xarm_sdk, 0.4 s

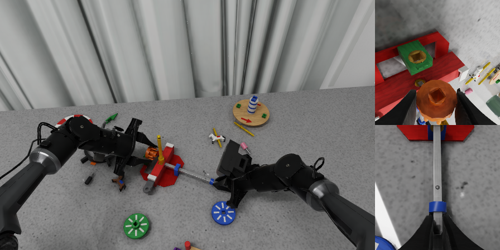R 342 -150 25, 32 57 -75, 88 -47 2, 8. L 431 31 67, 20 -66 -72, 74 -39 55, 34. Camera 2 -30 654, 66 -7 -75, -10 -99 0
right.set_servo_cartesian([341.6, -149.6, 25.4, 178.4, -41.1, 63.1])
right.set_gripper_position(65)
left.set_servo_cartesian([431.4, 30.6, 66.6, 142.6, 24.3, 44.8])
left.set_gripper_position(289)

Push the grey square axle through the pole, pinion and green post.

right.set_servo_cartesian([341.6, -149.5, 25.4, 178.5, -41.0, 62.9])
right.set_gripper_position(0)
left.set_servo_cartesian([432.4, 29.7, 53.1, 142.2, 24.9, 44.7])
left.set_gripper_position(0)
